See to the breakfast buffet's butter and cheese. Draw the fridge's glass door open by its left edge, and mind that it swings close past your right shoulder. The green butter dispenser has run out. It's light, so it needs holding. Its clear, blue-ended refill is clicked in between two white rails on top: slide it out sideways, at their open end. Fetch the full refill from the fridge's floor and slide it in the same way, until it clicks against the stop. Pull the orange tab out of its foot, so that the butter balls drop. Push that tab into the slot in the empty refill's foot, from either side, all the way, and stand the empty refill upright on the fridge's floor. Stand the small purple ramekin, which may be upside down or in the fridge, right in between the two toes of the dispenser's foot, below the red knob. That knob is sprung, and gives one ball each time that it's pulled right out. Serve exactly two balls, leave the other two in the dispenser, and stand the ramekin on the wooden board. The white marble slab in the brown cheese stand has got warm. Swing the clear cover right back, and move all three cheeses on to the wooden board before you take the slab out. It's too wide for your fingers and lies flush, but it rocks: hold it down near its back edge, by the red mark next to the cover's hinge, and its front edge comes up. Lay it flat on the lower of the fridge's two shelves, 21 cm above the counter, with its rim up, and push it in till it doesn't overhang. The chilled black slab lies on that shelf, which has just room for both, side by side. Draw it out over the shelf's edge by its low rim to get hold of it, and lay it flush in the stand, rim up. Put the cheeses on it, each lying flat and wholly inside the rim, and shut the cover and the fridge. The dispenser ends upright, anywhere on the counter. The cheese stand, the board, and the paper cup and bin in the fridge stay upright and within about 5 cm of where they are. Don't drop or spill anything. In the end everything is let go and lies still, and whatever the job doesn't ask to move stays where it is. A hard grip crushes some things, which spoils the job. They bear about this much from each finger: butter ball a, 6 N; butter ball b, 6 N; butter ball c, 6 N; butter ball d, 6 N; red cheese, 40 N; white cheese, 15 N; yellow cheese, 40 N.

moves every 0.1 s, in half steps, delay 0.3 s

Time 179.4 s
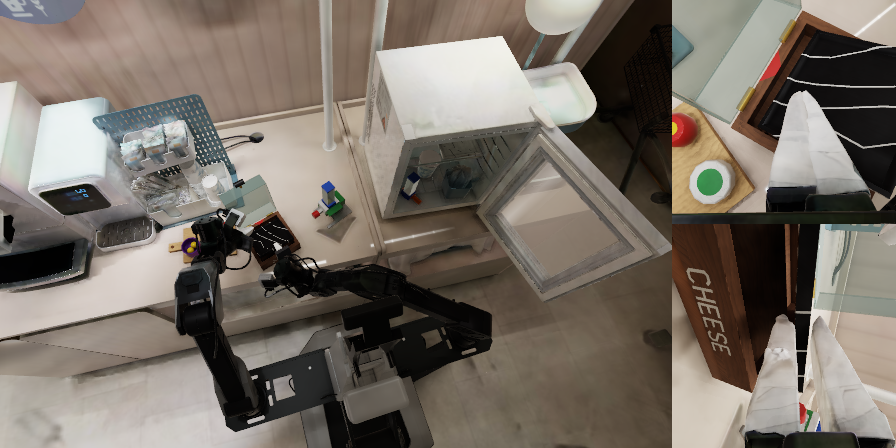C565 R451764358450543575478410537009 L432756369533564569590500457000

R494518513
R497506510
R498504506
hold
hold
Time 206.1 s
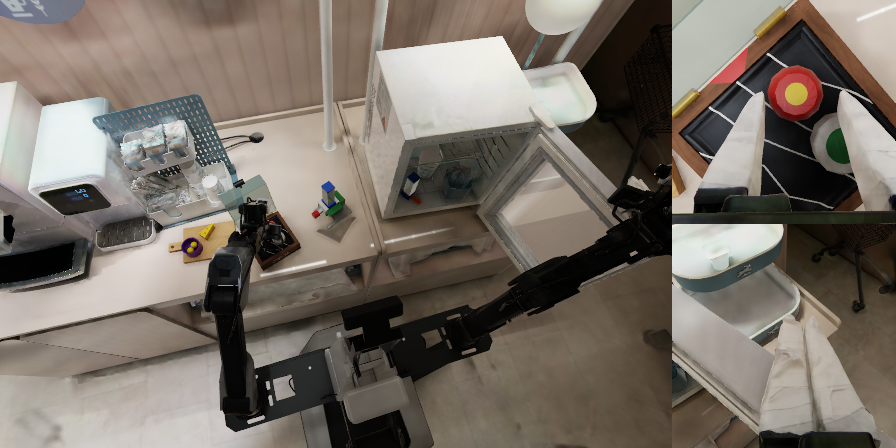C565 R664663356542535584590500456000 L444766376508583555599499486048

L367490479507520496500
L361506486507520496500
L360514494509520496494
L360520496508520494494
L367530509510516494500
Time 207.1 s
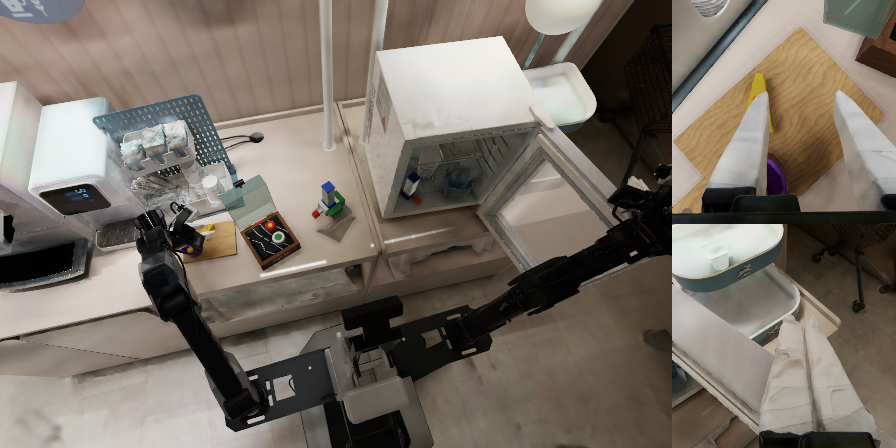C565 R664663356542535584590500456000 L392763372536573558585499448042

L498496501
L500494500
L500496500
L500496500
L499496502
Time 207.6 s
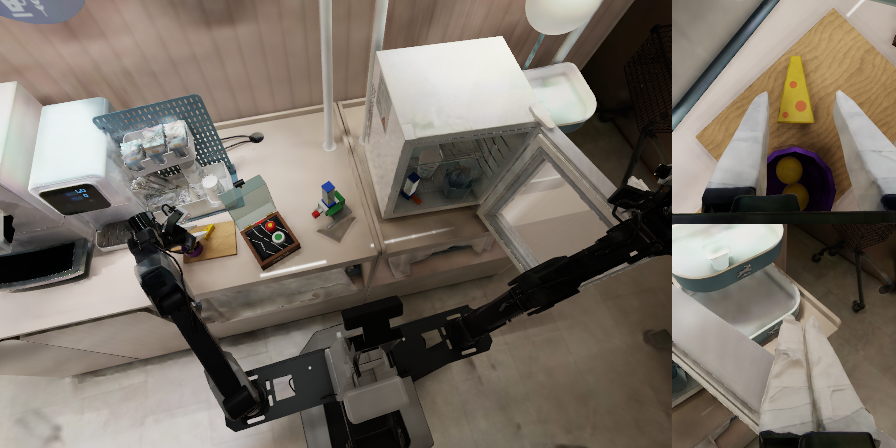C565 R664663356542535584590500456000 L386768374538571559584499446042

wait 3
L501512502
L504524507
L507544512501502498500
L512556516
L515560513497502497494
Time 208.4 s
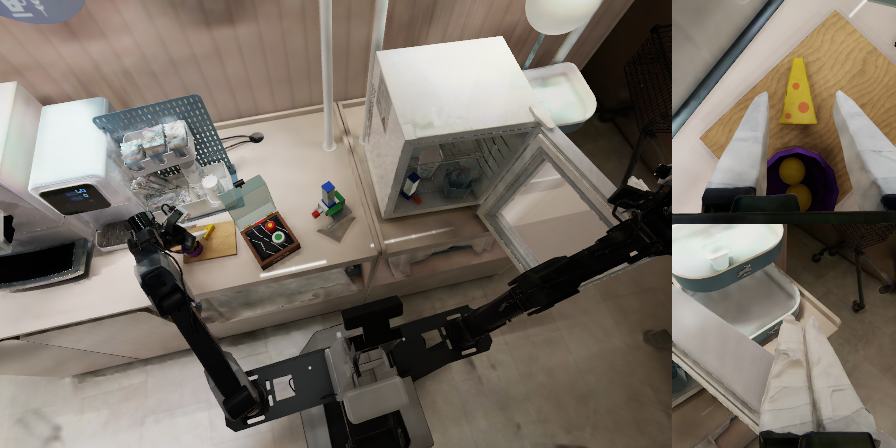C565 R664663356542535584590500456000 L386768374538571560584501446042

L516550511497502497494
L509528507498500499487
L506514502500500500487
L504506499500500500487
L504504499499500498492
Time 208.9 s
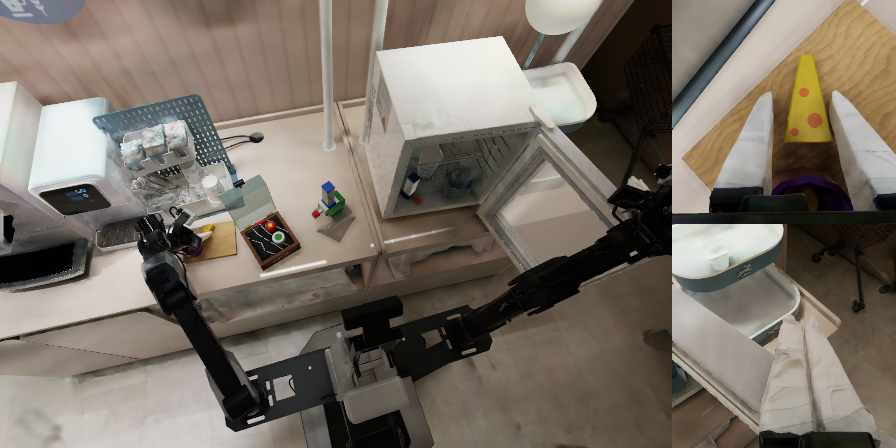C565 R664663356542535584590500456000 L387777377538570560584501445035

L504504499499500498494
L504502499498500499494
L502502501498500499504
hold
hold
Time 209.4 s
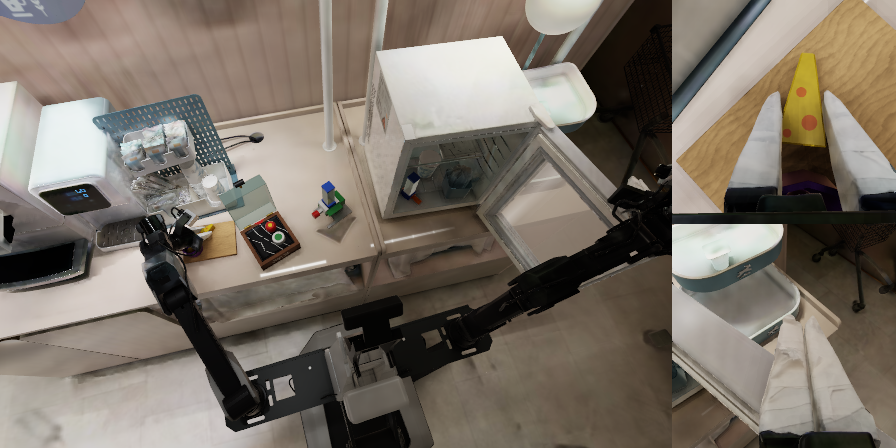C565 R664663356542535584590500456000 L387778377538570560584501445028

hold
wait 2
L500486500
L500470500
L509444496499496502500
L519428491499490504500
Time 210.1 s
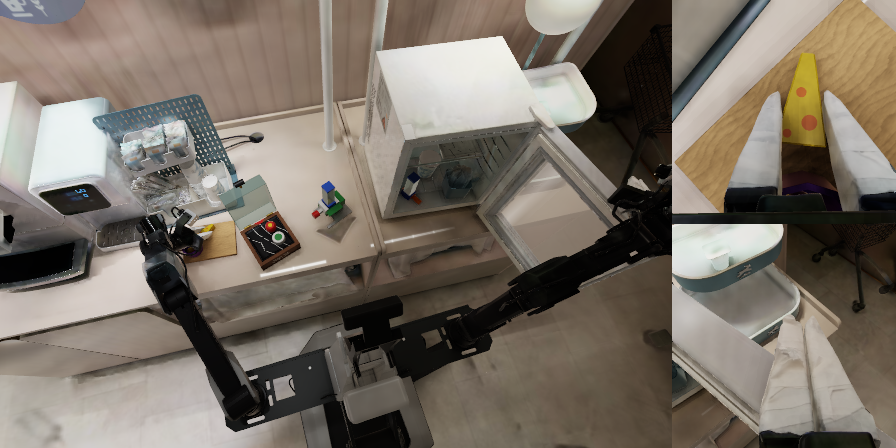C565 R664663356542535584590500456000 L388778377538571559584500445028

L558436470492472508500
L591460450484458512500
L621482438480452511500
L630486435481446509500
L630482449492446508500
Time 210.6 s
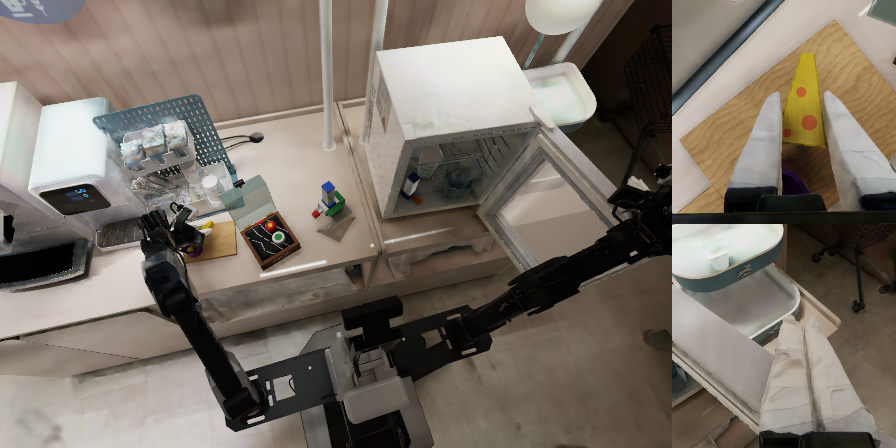C565 R664663356542535584590500456000 L392768375528575560591500458028

L619480469502454507500
L598484492513456504500
L591490502518454503500
L588490512520456502500
L587492514522458502500
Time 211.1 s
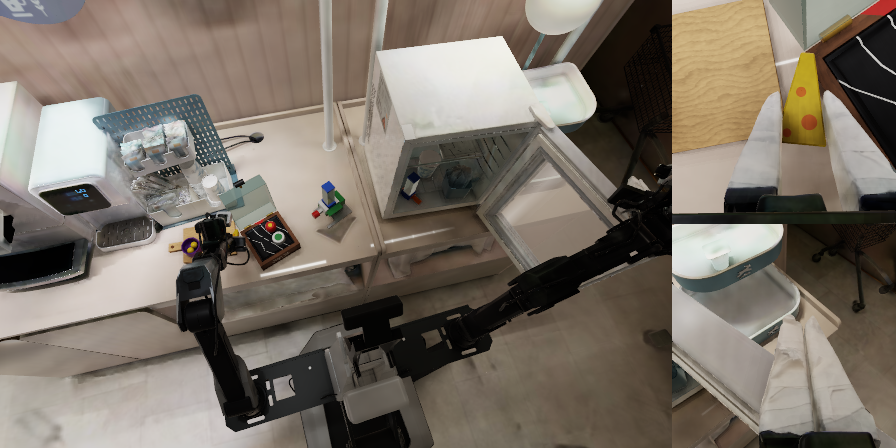C565 R664663356542535584590500456000 L418766365495581559600502506028

L559518510516474502500
L540548505506490502500
L509552498
L501538498
L498516499
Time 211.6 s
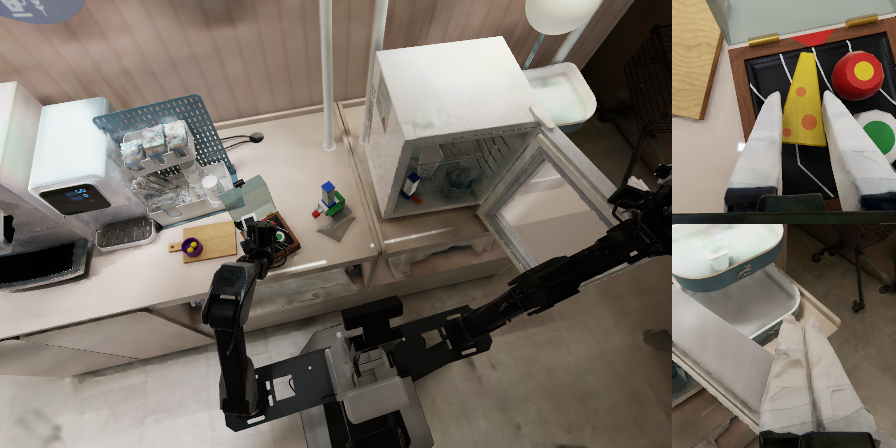C565 R664663356542535584590500456000 L435766368472570565592499540028

L499510498
L499508496498500499514
L499508496498500499510
L499508498498500499506
L498502499
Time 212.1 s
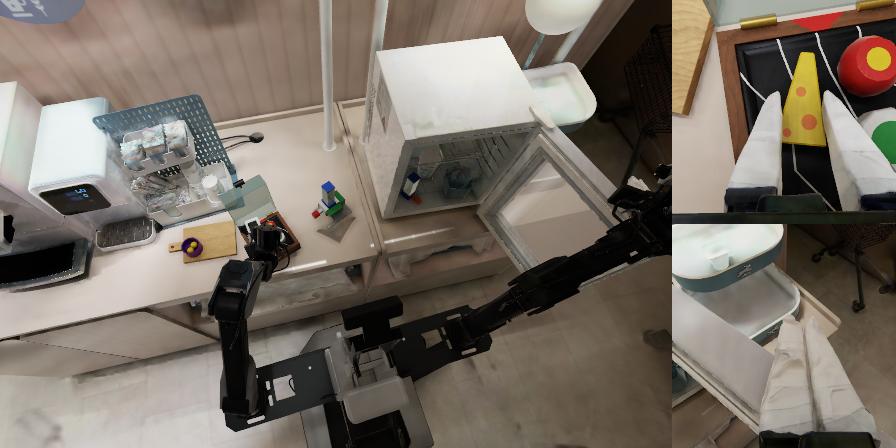C565 R664663356542535584590500456000 L436771368470570565591499542029

L498500499
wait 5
L501492496
L502482494
L503458488
L506438485
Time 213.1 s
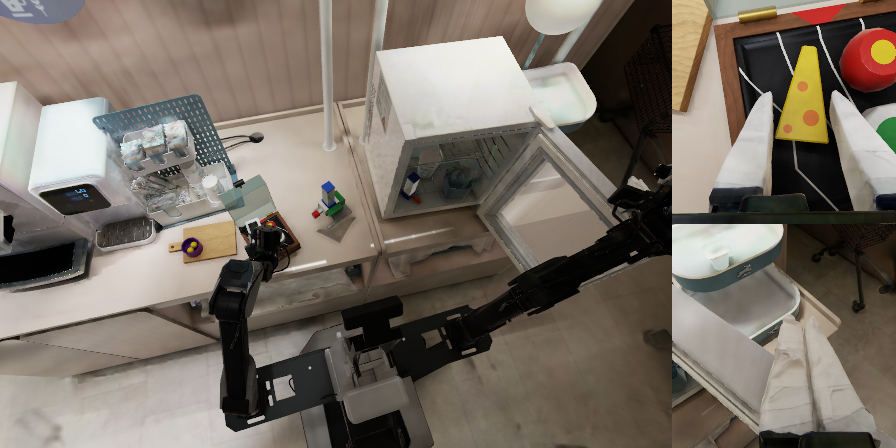C565 R664663356542535584590500456000 L436772368471571564591500542038

L501416504507498504500
L493402525513494506500
L482392551519490507509
L474386565520486510509
L471392583520486510510
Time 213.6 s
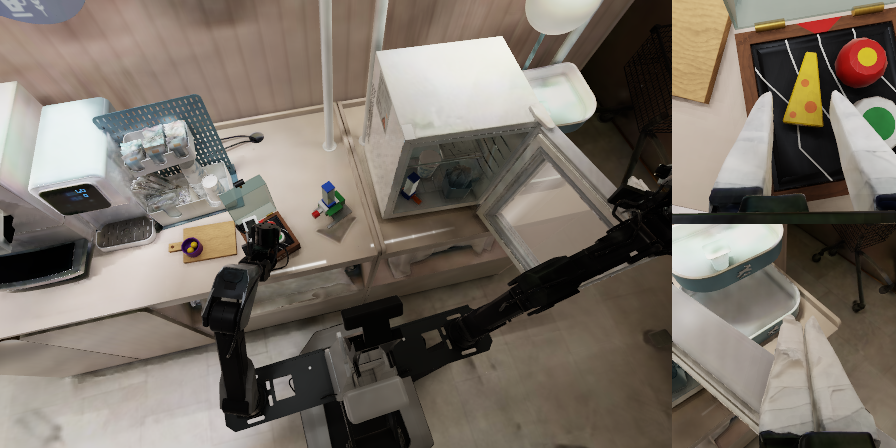C565 R664663356542535584590500456000 L436764365469571563590501543038

L470400593520486510506
L471424588516488509507
L476436578513490506505
L481456555509492505500
L485470537507494504500
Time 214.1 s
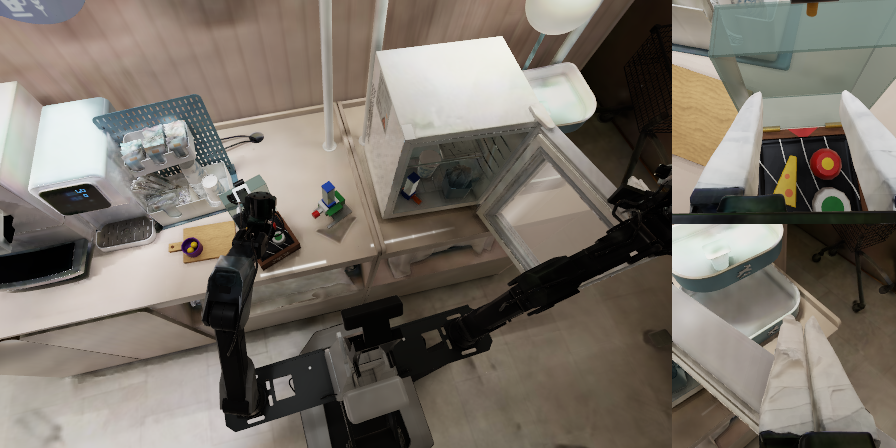C565 R664663356542535584590500456000 L430736383457557570585501552051

L493488517
L493496509
L496500501
L496500501
L496500501
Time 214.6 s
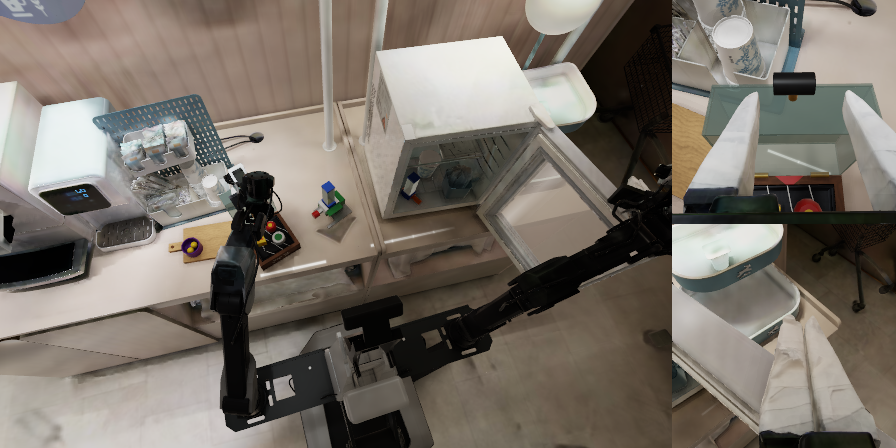C565 R664663356542535584590500456000 L427728393452551571583500556054

L496500501
hold
hold
hold
hold
L496504505
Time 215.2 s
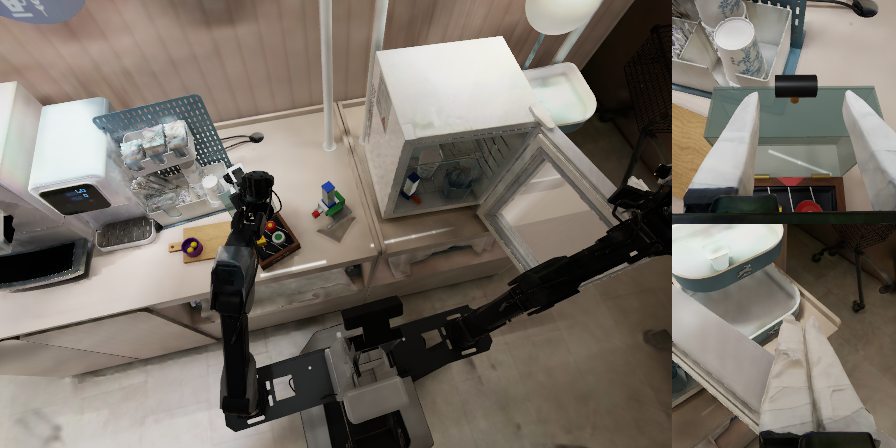C565 R664663356542535584590500456000 L427728393452551571582500557054

L493508509
L486518519
L480522528
L476528535
L475530537
L485520523
L495510511
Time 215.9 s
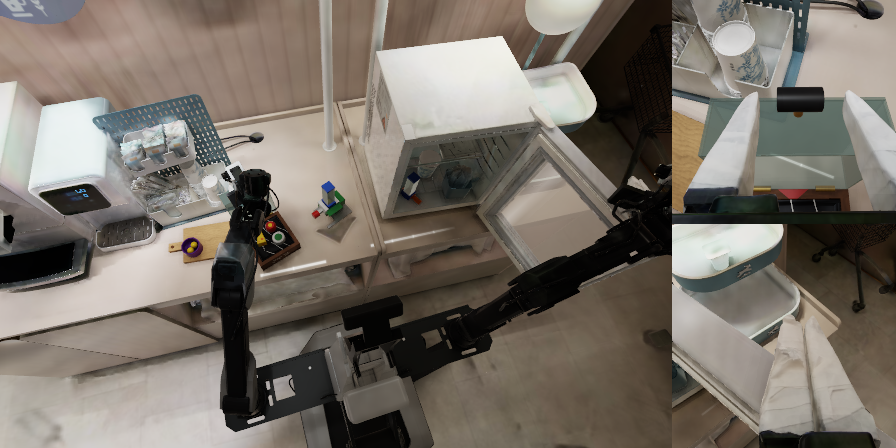C565 R664663356542535584590500456000 L424731397451551571582500557054

L501500502500500500473
L501496502501500498473
L502498501501500498484
hold
hold
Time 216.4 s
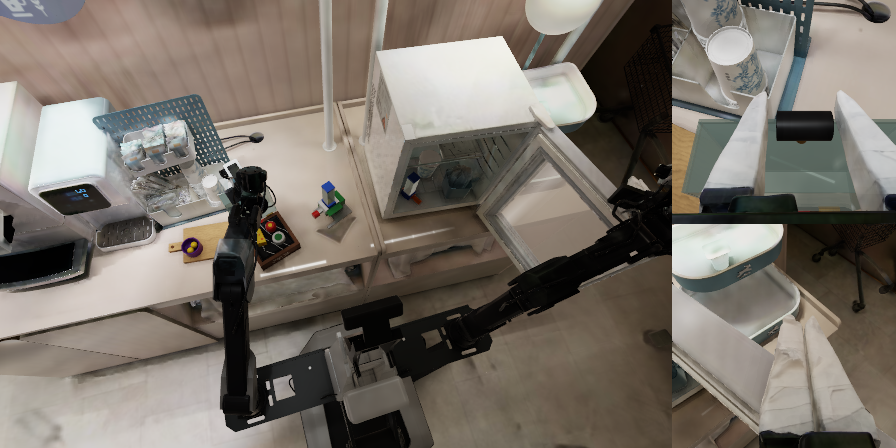C565 R664663356542535584590500456000 L421734401451551571582500557038

hold
L500500500500500500506
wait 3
L511496484501500502500
L519492470
L536488444503500503500
L549490427503500505500
L557500414503502505500
